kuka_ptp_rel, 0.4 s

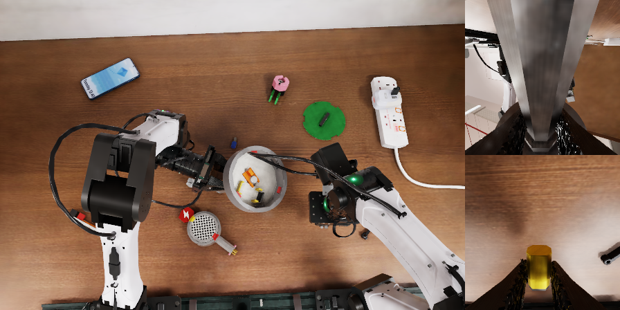R joints 19 76 45 -58 0 23, 194 -182 71, 3 1 -100, -7 -100 -2, 21. L joints -14 130 79 -79 78 -49, 270 14 104, -37 -91 -16, 93 -38 0, 30. Camera 33 24 906, 35 0 -94, -4 -100 -1

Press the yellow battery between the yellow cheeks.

R: PTP_REL {A1 4.60, A2 -2.25, A3 13.96, A4 -12.86, A5 -0.94, A6 -6.77}
R: GRIP(8.2)
L: GRIP(15.6)
